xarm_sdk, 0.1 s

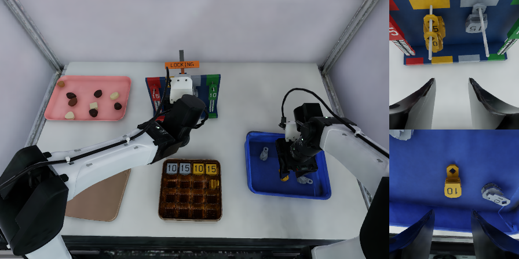R 262 -313 60, 9 1 -100, 9 -100 0, 41. L 428 22 146, 89 2 -45, 2 -100 1, 40. Camera 27 -23 737, 49 1 -87, 1 -100 0
right.set_servo_cartesian([261.6, -313.1, 59.7, -180.0, -5.0, 5.1])
right.set_gripper_position(385)
left.set_servo_cartesian([427.7, 21.9, 146.0, 179.3, -63.1, 2.0])
left.set_gripper_position(379)

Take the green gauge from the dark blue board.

right.set_servo_cartesian([264.8, -312.1, 45.7, -180.1, -5.8, 5.1])
right.set_gripper_position(375)
left.set_servo_cartesian([428.6, -9.1, 145.0, 178.9, -63.3, 4.8])
left.set_gripper_position(380)
